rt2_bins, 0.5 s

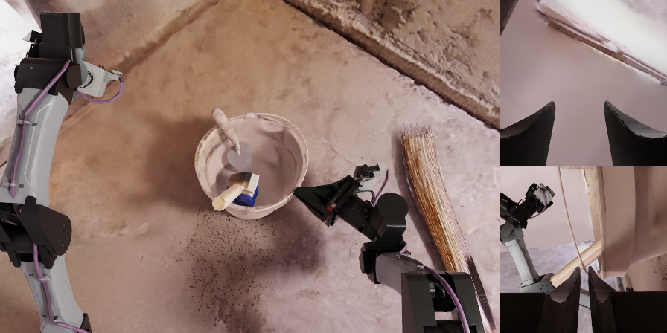R 372 -94 177, 53 84 -7, -12 -1 -99, 8. L 510 490 343, 51 67 -55, -83 20 -53, 50. Camera -20 -46 1039, 45 7 -89, 16 -99 0

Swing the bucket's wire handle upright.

0 129 130 131 128 128 128 234 128 128 128 128 128 128 108
